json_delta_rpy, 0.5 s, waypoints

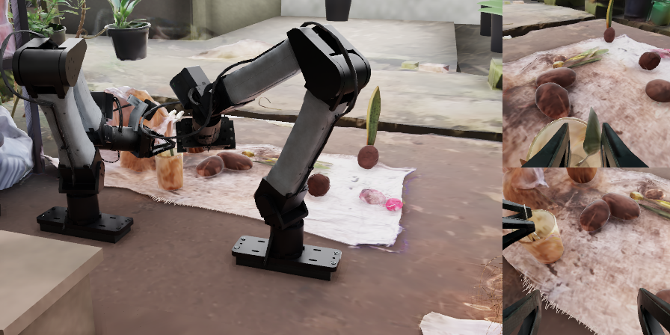R 201 26 148, 73 34 -59, 43 -90 2, 79. L 262 150 122, 72 -66 -22, -67 -74 3, 26. Camera -894 -436 524, 90 29 -34, 31 -95 1

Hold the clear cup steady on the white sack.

{"right": {"rotation": {"roll": 0.0, "pitch": 0.1, "yaw": 0.1}}, "left": {"position": {"x": -21.1, "y": 19.8, "z": 40.3}, "rotation": {"roll": 9.9, "pitch": 10.5, "yaw": -0.1}}}
